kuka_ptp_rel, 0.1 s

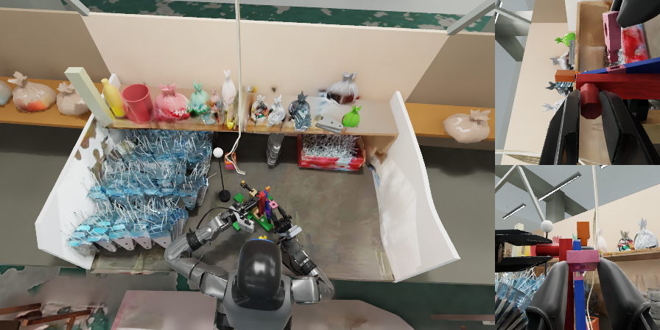R joints -20 -33 32 -17 26 -37 -5, 277 -47 228, 58 46 67, 62 -78 1, 23. L joints -44 67 -24 -40 14 10 -18, 293 23 254, 62 -78 2, 2 -1 -100, 16. Camera -134 31 1120, 56 4 -83, 7 -100 1

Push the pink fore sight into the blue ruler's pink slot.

R: PTP_REL {A1 -0.27, A2 0.34, A3 0.09, A4 0.51, A5 -0.09, A6 -0.08, A7 0.10}
R: GRIP(0.0)
L: GRIP(0.0)
